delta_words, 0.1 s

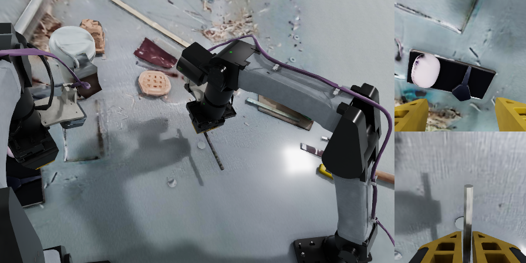R 164 641 367, 2 100 -3, 91 -1 41, 5. L -184 565 246, 0 100 0, 60 0 -80, 55. Camera 697, 20 86 47, 97 -23 0

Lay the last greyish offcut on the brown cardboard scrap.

R right 2 up 21 away 1 tipaway 1 tipleft 1 close 5 L right 1 up 2 away 1 ccw 1 open 1
